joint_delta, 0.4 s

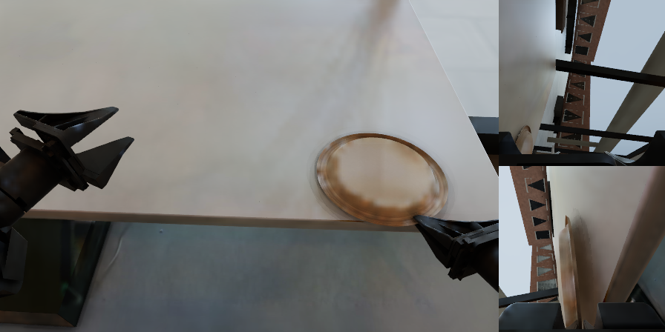R joints -22 120 20 79 -40 77, 359 -239 28, 90 34 -28, -27 -8 -96, 4. L joints 18 98 29 70 46 -100, 391 217 189, 88 -47 1, 7 15 99, 51. Camera 61 36 533, 62 1 -78, 3 -100 1

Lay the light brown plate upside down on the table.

R495500498466501468530 L500500500500500500499
